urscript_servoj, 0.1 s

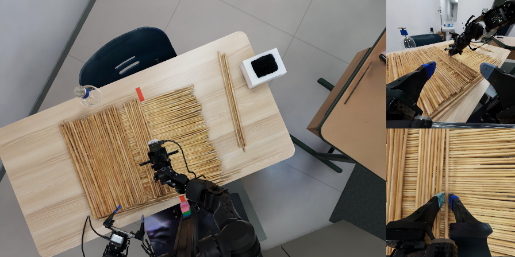R joints 30 -6 -61 37 61 -35 -6, 355 17 21, 62 6 -78, -5 -99 -12, 7. L joints 27 -28 -4 55 25 -36 -83, 151 188 135, 72 -70 3, -70 -72 3, 91. Camera 314 -139 1356, 4 -2 -100, -39 -92 0
servoj([0.5175, -0.1056, -1.0657, 0.6416, 1.0666, -0.6103, -0.1017]) # right
rq_move(236) # right
servoj([0.4627, -0.4839, -0.0621, 0.9520, 0.4364, -0.6280, -1.4542]) # left
rq_move(0) # left

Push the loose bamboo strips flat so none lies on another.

servoj([0.5167, -0.1213, -1.0531, 0.6211, 1.0759, -0.5847, -0.0840]) # right
rq_move(252) # right
